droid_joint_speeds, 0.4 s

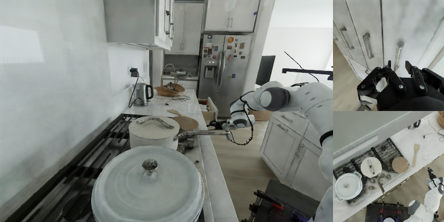R joints -44 59 -1 -78 94 133 -53, 675 -471 -130, 87 18 -46, 40 30 87, 44. Camera 196 586 426, 63 -69 -35, -73 -68 3

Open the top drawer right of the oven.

[0.00, 0.01, 0.00, 0.01, 0.00, 0.01, 0.00, 0.49]
